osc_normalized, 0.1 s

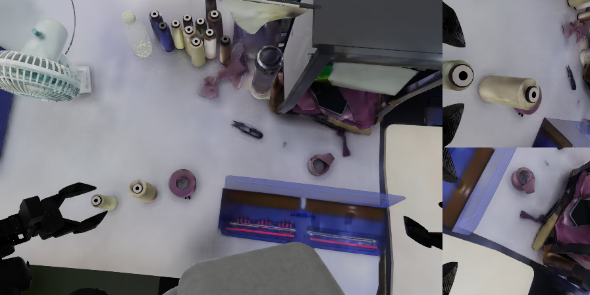R 267 -443 191, 50 23 -83, 41 -91 0, 92. L 233 376 100, 44 -63 -64, -82 -57 0, 69. Camera 182 38 980, 25 2 -97, 8 -100 0

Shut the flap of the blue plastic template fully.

[0.000, 0.000, 0.000, 0.000, 0.000, 0.000, -1.00, -0.034, 0.052, 0.119, 0.000, 0.000, 0.000, -0.52]
